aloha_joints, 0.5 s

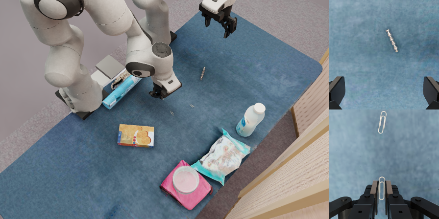R joints 38 1 3 -164 0 165 6, 267 -18 65, -1 0 -100, -19 -98 0, 7. L joints 0 -41 -1 -153 -1 113 45, 335 242 327, 2 0 -100, -100 2 -2, 85. Camera 699 -484 1163, -30 34 -89, 75 66 0
[-0.005, -0.719, -0.019, -2.668, -0.012, 1.973, 0.788, 1.00, 0.665, 0.025, 0.052, -2.860, 0.007, 2.877, 0.109, 0.09]

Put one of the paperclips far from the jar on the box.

[-0.005, -0.719, -0.019, -2.668, -0.012, 1.973, 0.788, 1.00, 0.664, -0.002, 0.051, -2.872, 0.010, 2.866, 0.101, 0.00]
